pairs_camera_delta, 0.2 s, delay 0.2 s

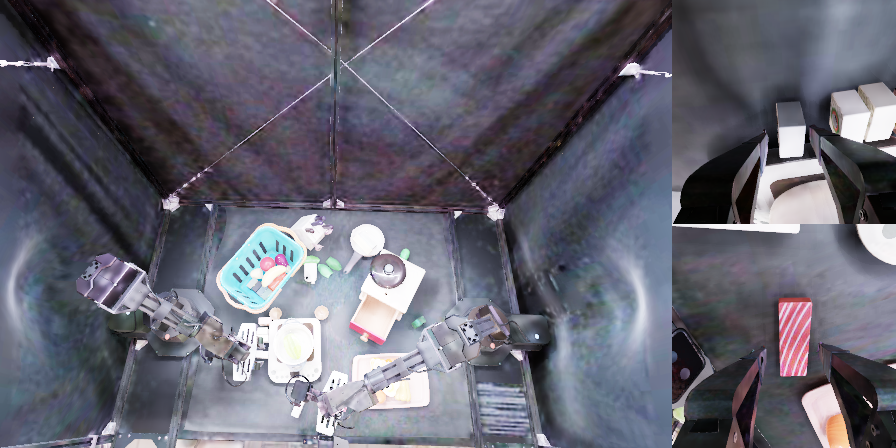R -7 514 1080, -1 43 90, 29 -86 42, 39. L -225 393 1134, 18 39 90, 5 -92 39, 33. Camera 1225, 2 -44 -90

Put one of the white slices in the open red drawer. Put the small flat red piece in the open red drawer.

R: position x=-1 y=+2 z=+18 rotation rx=+0.5 ry=-0.2 rz=+0.0 grip=+1 | L: position x=-1 y=+0 z=+8 rotation rx=+0.0 ry=-0.3 rz=-0.2 grip=-33
